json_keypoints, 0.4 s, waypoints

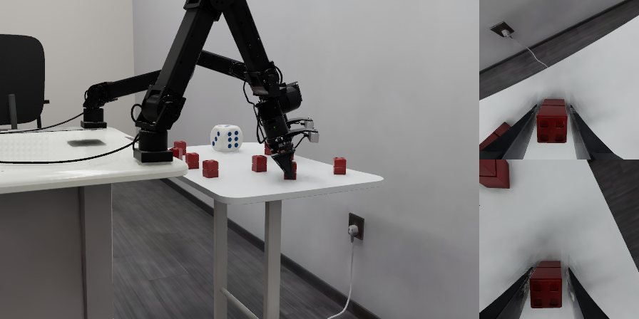R 374 -247 15, 28 -17 -95, -49 -87 1, 46. L 515 -14 15, 29 -14 -95, -46 -89 -1, 45. Camera -336 -1368 290, 44 88 -18, 89 -45 1
{"right": {"points": [340.4, -226.4, 128.7, 390.1, -218.1, 15.0, 357.9, -275.1, 15.6]}, "left": {"points": [481.1, 2.8, 128.8, 500.4, -42.7, 14.7, 530.2, 15.4, 15.3]}}

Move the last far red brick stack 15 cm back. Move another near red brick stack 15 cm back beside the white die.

{"right": {"points": [335.0, -225.0, 144.2, 387.1, -210.5, 30.3, 350.7, -278.5, 31.1]}, "left": {"points": [469.0, 9.2, 163.2, 484.8, -41.7, 48.8, 520.8, 27.3, 49.6]}}
